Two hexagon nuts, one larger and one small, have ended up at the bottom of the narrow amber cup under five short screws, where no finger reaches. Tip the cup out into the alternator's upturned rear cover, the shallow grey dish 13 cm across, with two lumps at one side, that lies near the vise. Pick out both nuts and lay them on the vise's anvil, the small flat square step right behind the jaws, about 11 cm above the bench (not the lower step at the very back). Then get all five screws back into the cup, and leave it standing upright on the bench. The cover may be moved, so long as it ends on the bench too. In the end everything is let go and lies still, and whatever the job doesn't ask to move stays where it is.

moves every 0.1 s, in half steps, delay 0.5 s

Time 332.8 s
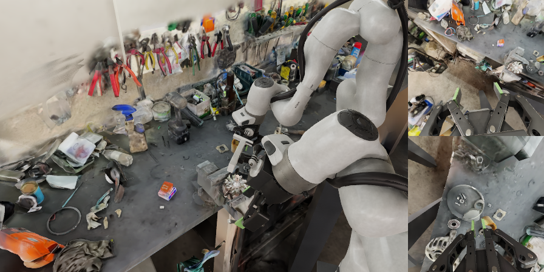C540 R551730499488599508406486532020e639583496 L527652359454588515529498596087e675609334

R507508488505494504500
R508508492505496502500
R506508492504496502500
R506506492505496502500
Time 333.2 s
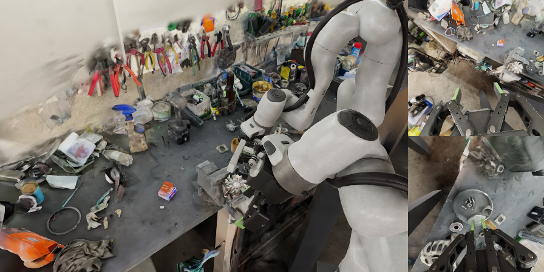C540 R555733494482597516404479518020e638583495 L527652359454588515529498596087e675609334

R505506493505494502500
R504506495505496502500
hold
hold
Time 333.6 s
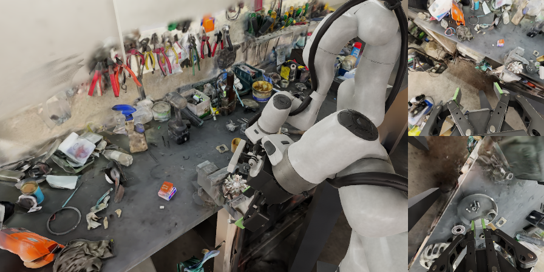C540 R556735491479596518404476513020e636584495 L527652359454588515529498596087e675609334

hold
hold
hold
hold
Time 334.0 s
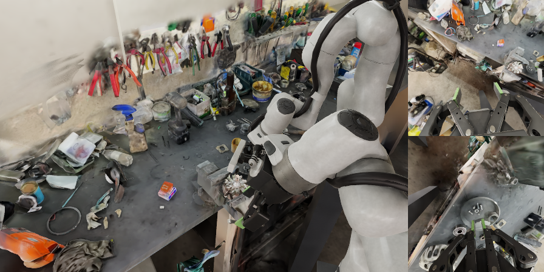C540 R557736489477595519404475509020e635584495 L527652359454588515529498596087e675609334

R497514492488512501500
R492528483477526503500
R490534487484516502500
R490526498
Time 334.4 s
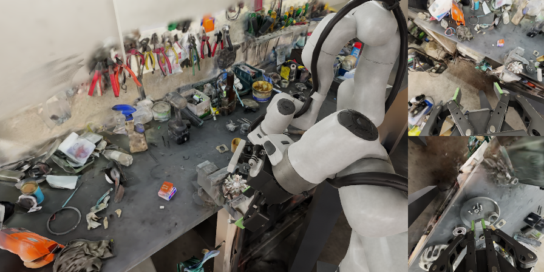C540 R557736489477595520404475509020e635584495 L527652359454588515529498596087e675609334

R492512499
R496510498
R497508501
R498506499
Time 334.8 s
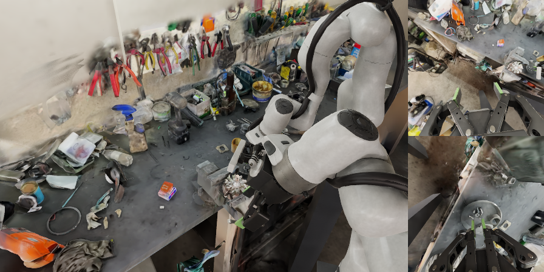C540 R557740487478596514406475521020e631585495 L527652359454588515529498596087e675609334

R498506499
R498506499
R498506499
R498504499
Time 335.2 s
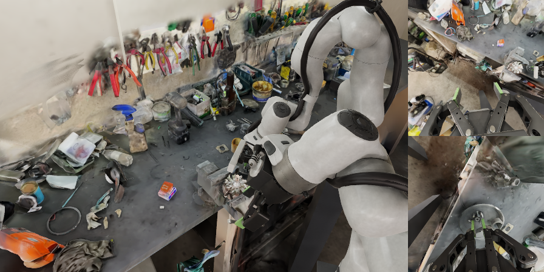C540 R555743487477596514406475522020e625587496 L527652359454588515529498596087e675609334

R501504498
R498504499
R498502499498500499480
R498502499498500499480
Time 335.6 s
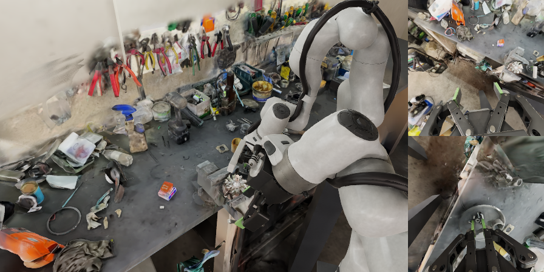C540 R555744487477596514406475522020e624588496 L527652359454588515529498596087e675609334

R503502499498500499483
R504502500499500497488
R503502499501500498488
R502500501500500500488
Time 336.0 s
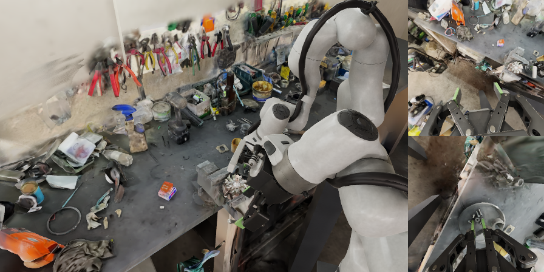C540 R555745487477596514406474522019e623588496 L527652359454588515529498596087e675609334

R504494500
R506486501
R508472501
R508460501
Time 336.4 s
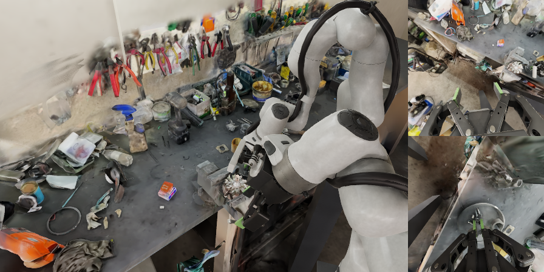C540 R555745487477597513406475522013e623588496 L527652359454588515529498596087e675609334

R508466501
R506478501
R499492502
R497496501
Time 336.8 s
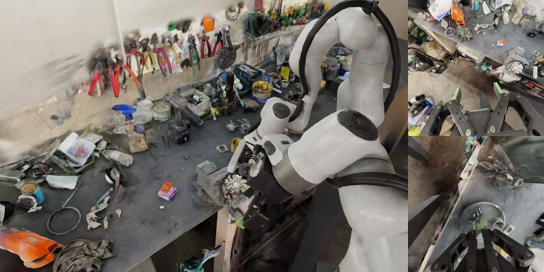C540 R556743487478597513406475522013e625588496 L527652359454588515529498596087e675609334

R497498501
R497498501
R497496501
R497496501
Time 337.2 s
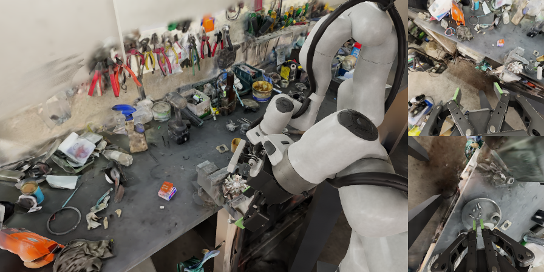C540 R557738487477597513406475522013e633585495 L527652359454588515529498596087e675609334

R498498499
R498498499
hold
hold
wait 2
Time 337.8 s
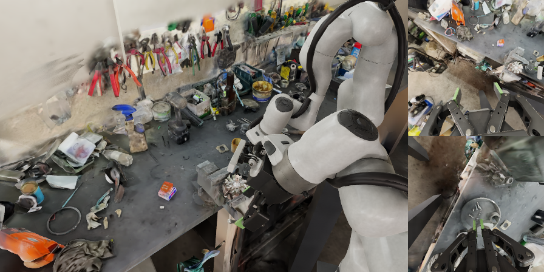C540 R557738487477597513406475522013e633585495 L527652359454588515529498596087e675609334

R483468490501498494490
R462438481502494490490
R452414470501492487490e565486481
R454412466501492487490e552490486
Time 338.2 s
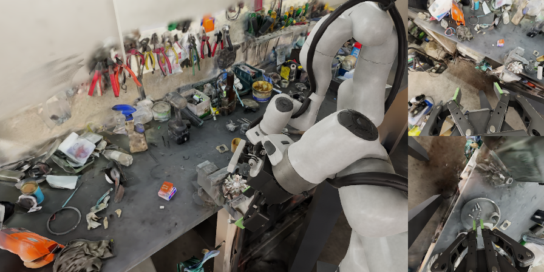C540 R557737487477596513406475522013e634584495 L527652359454588515529498596087e675609334

R450430469499494487490
R448448475501494487490
R441470470501494487490
R438480468502496490490
R453494477501498494490
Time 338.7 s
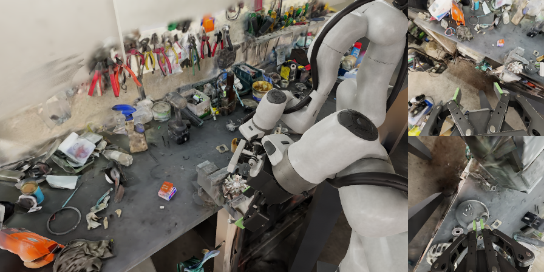C540 R550725483482597514404479518013e641583493 L527652359454588515529498596087e675609334

R452498479501496494490
R446500474501494492490
R445502471501496492490
R442506472501498494490
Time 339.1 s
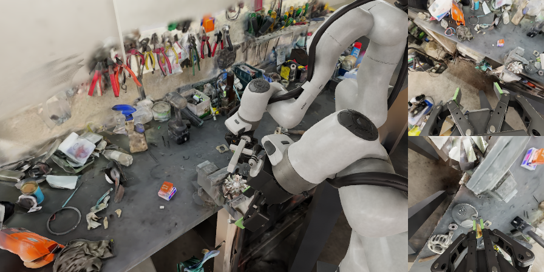C540 R539715477489598514402487513013e640583491 L527652359454588515529498596087e675609334

R447504477501498494490
R447504472501496494490
R459506480
R471510487502498496490
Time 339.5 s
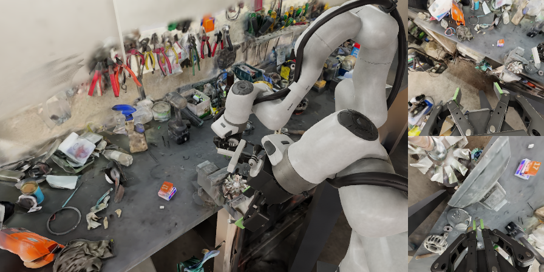C540 R528714472494599515401492510013e629586489 L527652359454588515529498596087e675609334

R480514491
R478518490502498496490
R481514494
R486508498502498496490
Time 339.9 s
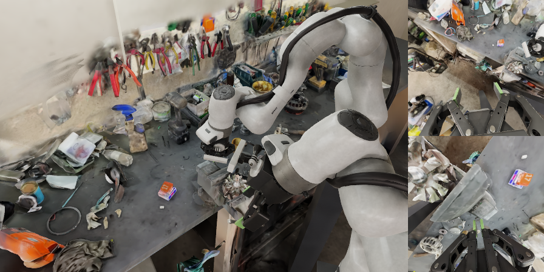C540 R518715467497599515400496508013e619591487 L527652359454588515529498596087e675609334

R486508496
R488510497
R492512499
R497512501
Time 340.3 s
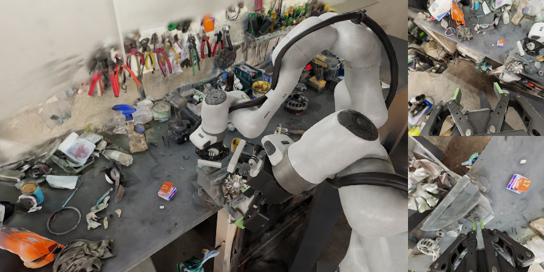C540 R514718464499599515400498507013e613594486 L527652359454588515529498596087e675609334

R497510501
R497506501
R497504503502500501514
R497504503502500501508
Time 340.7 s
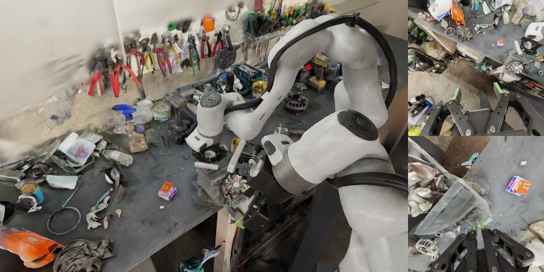C540 R512720463501599515400500506013e610596486 L527652359454588515529498596087e675609334

R497504503502500501508
R497502501
hold
hold
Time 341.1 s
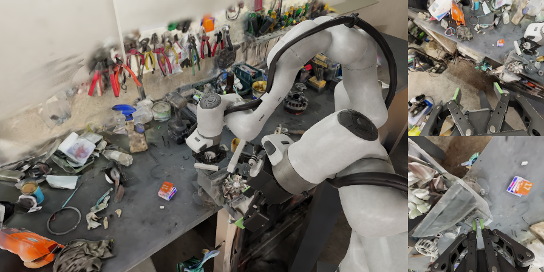C540 R512720463501599515400501505013e610596486 L527652359454588515529498596087e675609334

hold
hold
hold
R500484500
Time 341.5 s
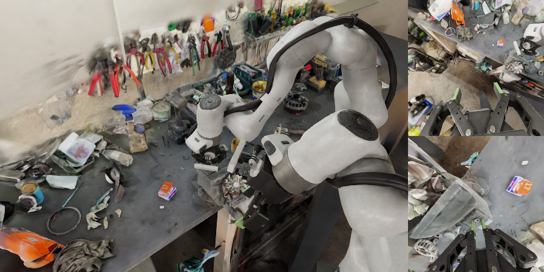C540 R511721464501599516400500505020e610596486 L527652359454588515529498596087e675609334

R500468500
R528464510498512504494
R557474519495522507494
R555490520494516508495
R551494518494514508500
R557500519495518507500
R572498525495518507500
R552496516495512507500
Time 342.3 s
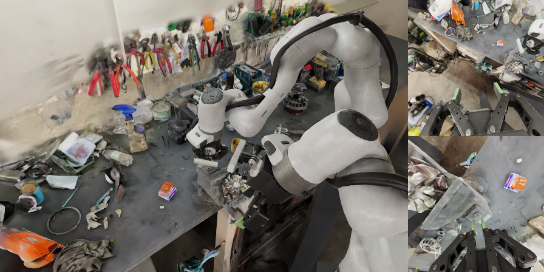C540 R514715465500599515401498512016e614594486 L527652359454588515529498596087e675609334

R547498516495512507500
R555504520495518507500
R568502525496520509500
R568500524495520511500
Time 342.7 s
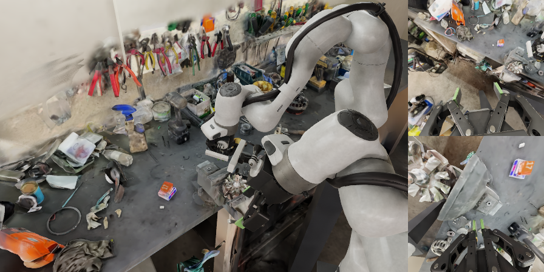C540 R526714469497599512403494524014e625588489 L527652359454588515529498596087e675609334

R566502523493520510500
R559504524494518508500
R555520520494522508500
R553536519493526510500
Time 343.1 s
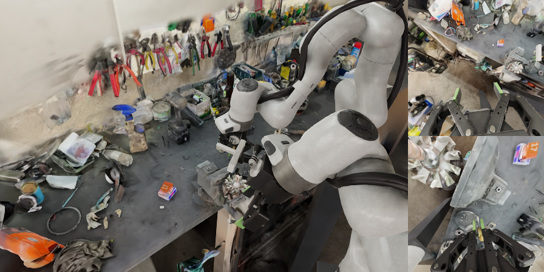C540 R535714473494599510406491534014e635584490 L527652359454588515529498596087e675609334

R536532513496516509500
R522538510498514510500
R513550506497520507500
R516564507497518507500
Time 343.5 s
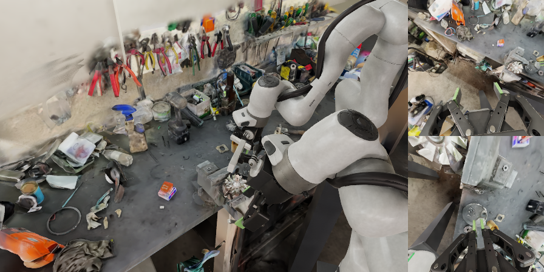C540 R549715478488599508415485550014e650582492 L527652359454588515529498596087e675609334

R507534503498510505500
R502520501498508504500
R504526502498508504500
R507536503498508504500
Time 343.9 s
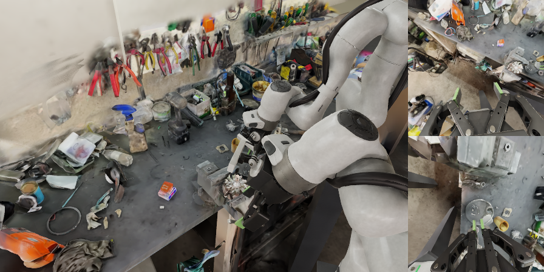C540 R556722481483598507424482563014e652582492 L527652359454588515529498596087e675609334

R505528504498508504500
R501516503498506504500
R500514500498504504500
R503518499499504502500
